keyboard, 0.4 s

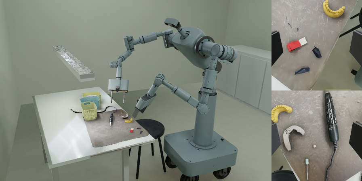R -143 735 1759, -4 87 -49, -100 -1 7, 88. L 17 743 1568, -42 86 29, 58 1 82, 87. Camera 866, 0 34 94, 100 0 0

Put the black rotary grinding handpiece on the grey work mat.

esc
